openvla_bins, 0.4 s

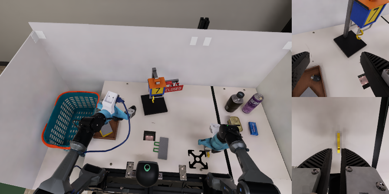R 341 282 892, -2 57 82, 99 10 -5, 16. L -113 38 849, 39 -28 88, 90 33 -30, 96. Camera 952, 1 -57 -82

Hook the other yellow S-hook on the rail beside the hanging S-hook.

128 128 128 128 129 127 45 128 128 128 128 128 128 255
